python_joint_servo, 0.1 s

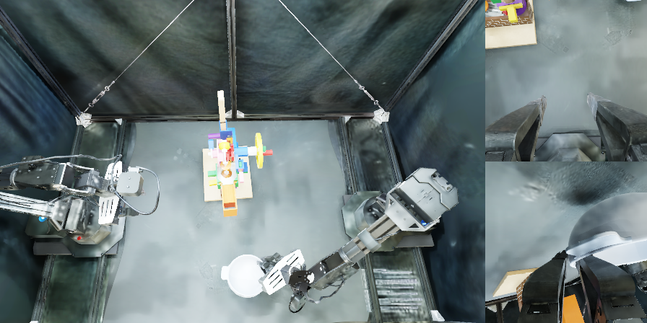R joints 35 9 30 -51 45 -51, -135 -80 75, 28 54 -79, -59 75 30, 4. L joints -2 -45 36 1 69 -2, 0 246 259, 0 -51 -86, -100 1 -1, 44. Camera -251 -6 1043, 43 -2 -90, -2 -100 2
right.servo_j([0.616, 0.150, 0.525, -0.887, 0.777, -0.891])
right.gripper.move(0.004)
left.servo_j([-0.034, -0.793, 0.624, 0.025, 1.211, -0.036])
left.gripper.move(0.044)

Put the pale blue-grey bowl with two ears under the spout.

right.servo_j([0.515, 0.151, 0.571, -0.918, 0.741, -0.920])
right.gripper.move(0.000)
left.gripper.move(0.045)
